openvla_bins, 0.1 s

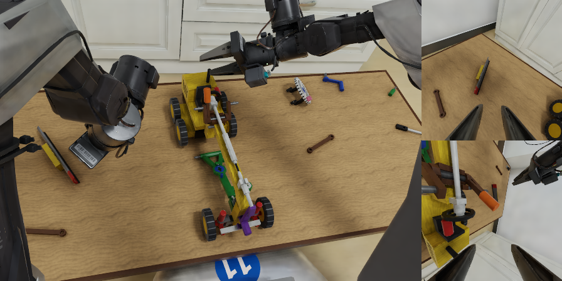R 0 -159 716, -93 15 35, -38 -32 -87, 52. L -211 4 631, -46 16 87, 58 -69 43, 28. Camera 992, 12 -57 -81

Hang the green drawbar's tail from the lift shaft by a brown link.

128 128 128 128 128 128 140 121 135 129 125 126 119 79
